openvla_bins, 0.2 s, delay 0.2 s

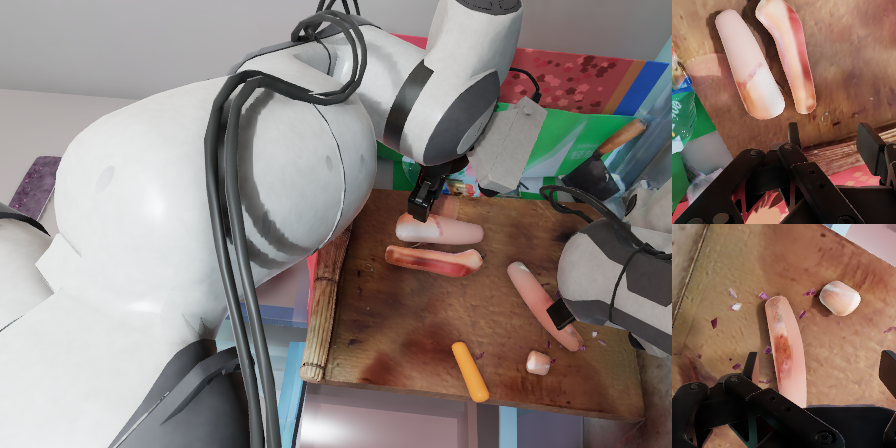R 355 130 755, -3 51 86, -94 28 -20, 87. L 134 -31 772, -1 53 85, -47 75 -47, 47. Camera 882, 0 -52 -85

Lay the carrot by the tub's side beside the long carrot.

127 122 139 127 125 121 255 113 118 115 128 139 146 138
